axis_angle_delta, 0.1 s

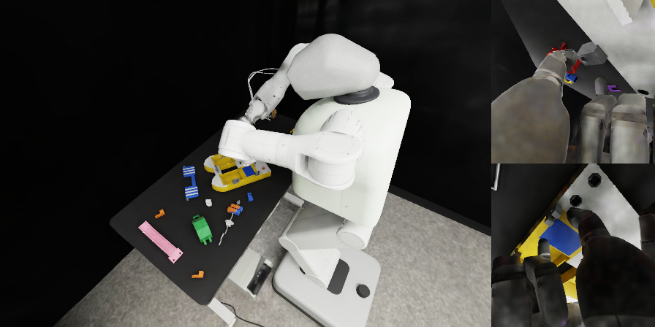R 498 -124 92, 19 -16 -97, -60 -80 2, 41, tips -49 -72 199, -48 -124 200, -24 -79 96, -4 -83 91, 16 -88 80. L 366 -118 76, -28 -39 -88, 84 -54 -3, 39, tips -46 71 198, -46 120 199, -25 76 100, -5 79 94, 14 83 85. Camera -22 656 935, 36 -57 -74, -84 -54 0

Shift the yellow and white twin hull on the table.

right position: 0.1 0.2 -0.2; rotation: 0.14 -0.48 0.86 1.1; gripper: 4.0; index: 0.0 0.0 0.0
left position: -0.1 -0.2 -0.2; rotation: -0.99 0.04 -0.09 0.6
